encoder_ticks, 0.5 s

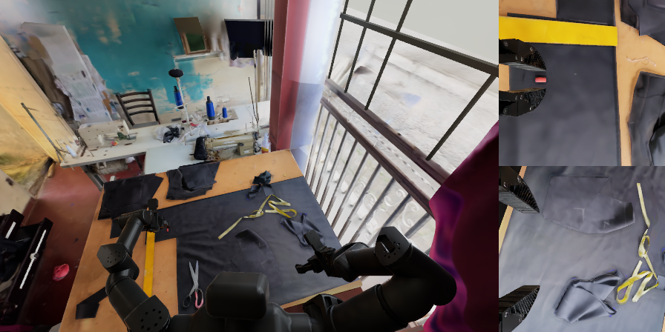R joints 5 -148 28 -150 -112 -3 -5, 303 -281 209, 36 21 -91, 50 -87 0, 105. L joints -73 52 -79 -48 95 54 12, 572 502 65, 37 8 -93, 20 -98 0, 28. Camera -73 -50 1246, 69 2 -72, -1 -100 -3
2110,369,2363,342,771,2011,1993,105,1214,2639,1155,1500,3131,2664,2189,28

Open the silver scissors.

2110,369,2363,342,771,2011,1993,105,1264,2729,1190,1327,3236,2666,2321,28
